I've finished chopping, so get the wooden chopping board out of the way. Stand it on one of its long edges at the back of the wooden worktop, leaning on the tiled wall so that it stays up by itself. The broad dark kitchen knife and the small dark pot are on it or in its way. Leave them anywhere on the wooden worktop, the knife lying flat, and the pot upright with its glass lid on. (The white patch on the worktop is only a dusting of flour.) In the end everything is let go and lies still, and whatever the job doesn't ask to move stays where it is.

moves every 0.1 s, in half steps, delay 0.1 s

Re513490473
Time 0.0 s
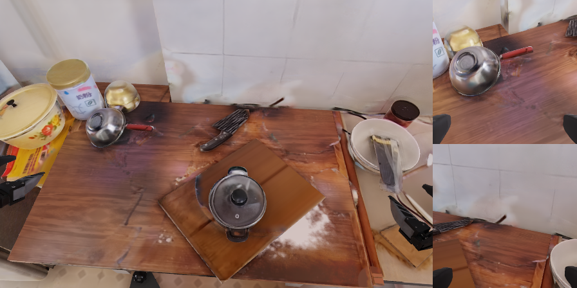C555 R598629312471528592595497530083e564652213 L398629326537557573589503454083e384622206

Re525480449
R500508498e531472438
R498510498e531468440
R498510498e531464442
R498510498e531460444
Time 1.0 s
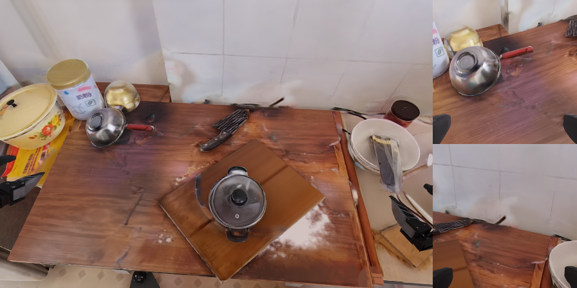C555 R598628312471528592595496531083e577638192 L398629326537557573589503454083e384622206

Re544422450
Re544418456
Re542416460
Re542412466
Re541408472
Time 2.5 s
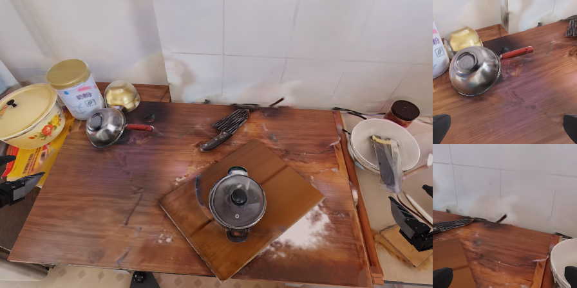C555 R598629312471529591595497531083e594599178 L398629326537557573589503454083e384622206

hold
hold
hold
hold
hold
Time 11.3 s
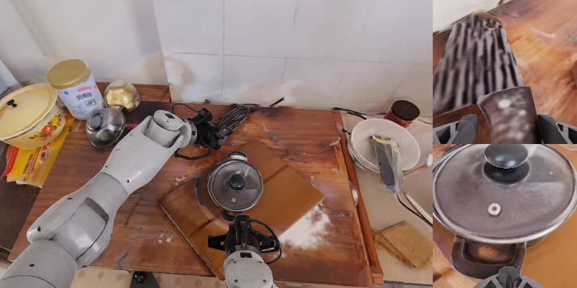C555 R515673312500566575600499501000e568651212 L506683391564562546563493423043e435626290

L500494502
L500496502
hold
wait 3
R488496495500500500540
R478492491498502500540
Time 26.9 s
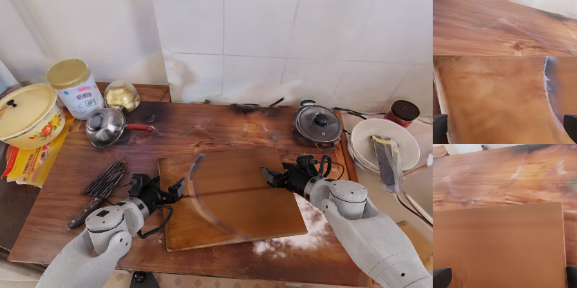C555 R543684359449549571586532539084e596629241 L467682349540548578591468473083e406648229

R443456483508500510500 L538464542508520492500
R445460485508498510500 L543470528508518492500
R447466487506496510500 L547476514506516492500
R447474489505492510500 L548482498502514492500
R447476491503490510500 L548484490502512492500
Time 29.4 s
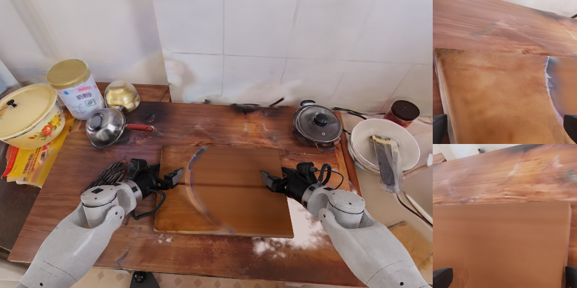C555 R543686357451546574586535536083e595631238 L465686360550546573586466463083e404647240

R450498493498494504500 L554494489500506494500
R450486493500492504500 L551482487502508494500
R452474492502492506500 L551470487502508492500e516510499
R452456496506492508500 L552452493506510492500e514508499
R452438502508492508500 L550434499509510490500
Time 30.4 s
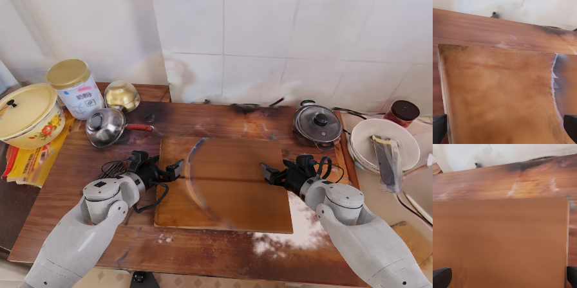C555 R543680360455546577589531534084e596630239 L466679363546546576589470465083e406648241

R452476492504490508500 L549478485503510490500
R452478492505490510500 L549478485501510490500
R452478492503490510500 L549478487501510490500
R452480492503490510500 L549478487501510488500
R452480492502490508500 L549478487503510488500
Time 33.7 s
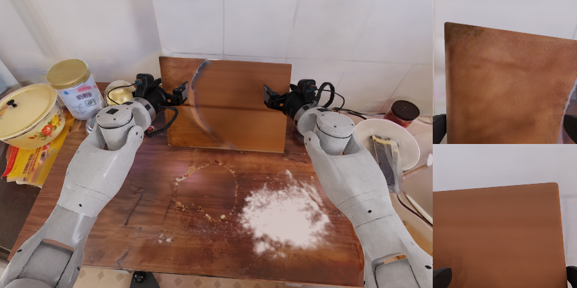C555 R545640404470524593595517526084e581627268 L469639407538523590592483466083e422638276

R449468561506494504500 L559474551506508496500
R449468561506496504500 L559478551506510496500
R447472561506496504500 L559480553504508496500
R446472547506492504500 L558480539502508496500
R448472535504492504500 L559480525502510496500
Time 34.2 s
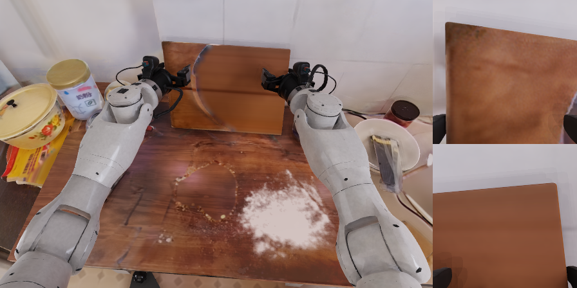C555 R545638419476522594596517521084e570621280 L470637423534522591594484469083e429629287

R447474517504490502500 L558482507504512498500
R444474505504488502500 L556480495504512498500
R444474501504488504500 L556480489504512496500
R444474501504488504500 L558478489504512496500
R444476499506488504500 L556478489504512496500
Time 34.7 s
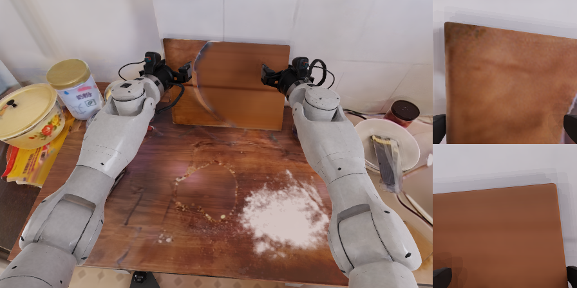C555 R546638422477523595597516520084e566618283 L470638426534522591594484469083e432625290

R444476499506488504500 L556478491504512496500
R444476499504488504500 L556478491504512496500
R444476499504488504500 L556478491504512496500
R444478499504488504500 L556476491504512496500
R444478499504488504500 L556476491504512496500
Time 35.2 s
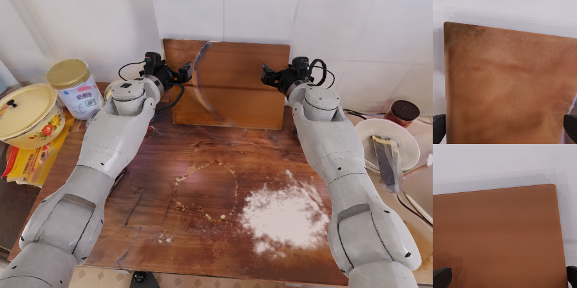C555 R546638422477522595597516520084e566618283 L470638426534523591594484469083e432625290

R444478499504488504500 L556476489504512496500
R460480498504488504500 L542480492504512496500
R474484499504488504500 L528484495506512496500
R498488500504490504500 L502486498506512496500
R522492501504492502500 L478490501504508496500
R541490484 L461486490
R559490469 L447490475
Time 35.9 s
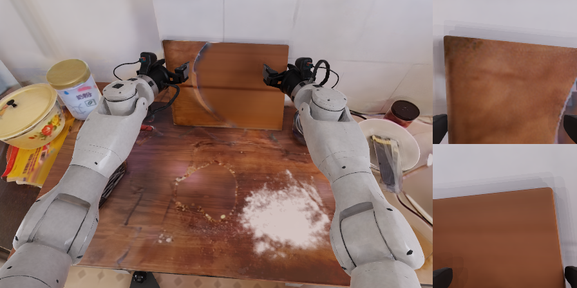C555 R547637421470520593595518526083e569618282 L468636425540520590591483463083e428626289

R535488434 L463492436
R511484405 L481484407
R499484402 L495482404
R498486414 L496480416
R499488442 L497484442
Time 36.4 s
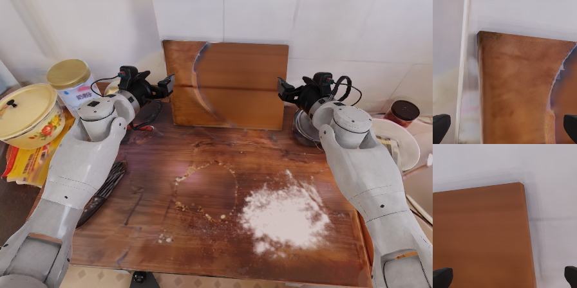C555 R554635403471520594595517526083e584625266 L459635408539520590592483464083e416636276

R500492464 L498490464e496520470
R501494484 L499492484e505512488
R504496496 L504498494
R504496502
R504494502
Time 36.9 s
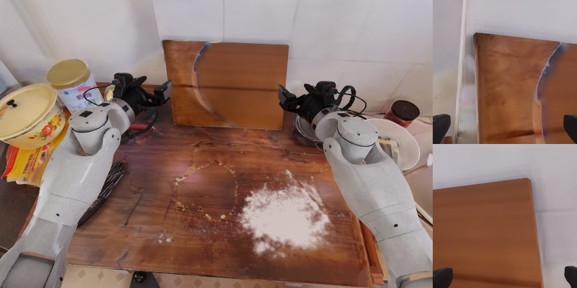C555 R553634396471520593595517526083e589626259 L459633401539520590592483464083e414640269

R504494502
R504494502
R504496502
R502496502
R502496502
R502496502
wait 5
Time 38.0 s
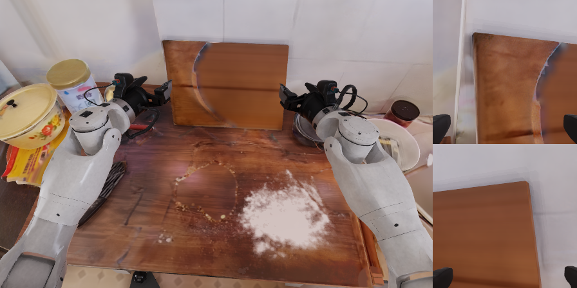C555 R554634396471520594595517526083e589626259 L459633401539520590591483464083e414640269

hold
hold
hold
hold
hold
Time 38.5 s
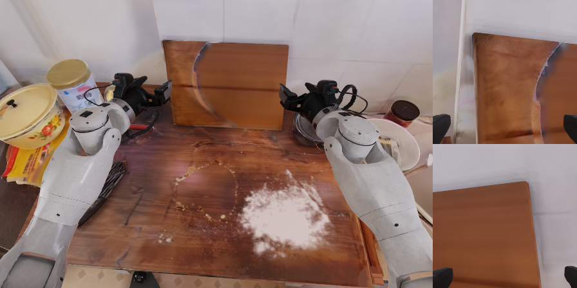C555 R554634396471520594595517526083e589626259 L459633401539519590591483464083e414640269

hold
hold
hold
hold
hold
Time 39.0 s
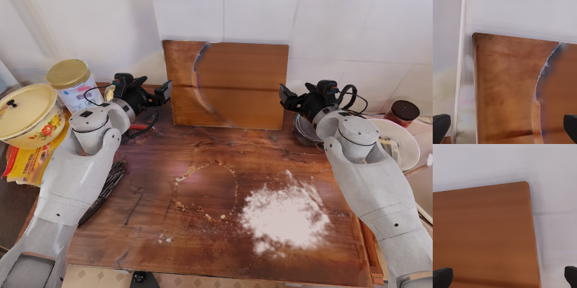C555 R554634396471520594595517526083e589626259 L459633401539519590591483464083e414640269

done
